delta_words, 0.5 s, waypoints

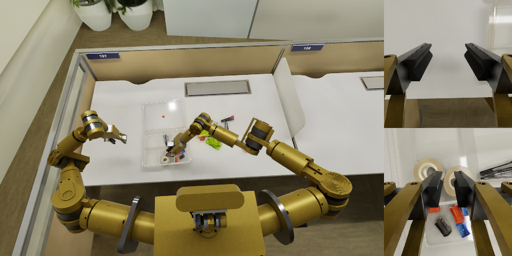R -153 1213 466, -45 89 2, 3 -1 100, 18. L -427 1114 496, 0 99 13, 100 -1 4, 51. Camera 1266, 0 89 47, 100 1 0

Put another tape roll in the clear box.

R left 2 up 85 near 1 tipaway 0 open 1 L right 0 open 1
